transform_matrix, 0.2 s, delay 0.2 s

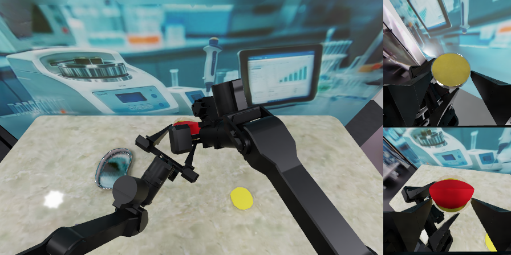R 361 -12 312, 56 53 -64, 47 -83 -28, 76. L 362 10 304, 73 -54 42, 46 84 28, 75. Camera 13 -18 701, 69 1 -72, 1 -100 0
right matrix: 0.682 0.473 0.558 0.361 0.142 -0.834 0.534 -0.012 0.718 -0.284 -0.636 0.312; gripper: 0.076
left matrix: 0.508 0.464 0.726 0.362 0.006 0.841 -0.541 0.010 -0.861 0.279 0.424 0.304; gripper: 0.075

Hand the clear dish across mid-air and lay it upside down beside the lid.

right matrix: 0.678 0.471 0.565 0.361 0.137 -0.835 0.532 -0.013 0.722 -0.283 -0.631 0.313; gripper: 0.086
left matrix: 0.507 0.462 0.728 0.362 0.006 0.842 -0.539 0.011 -0.862 0.278 0.424 0.304; gripper: 0.068
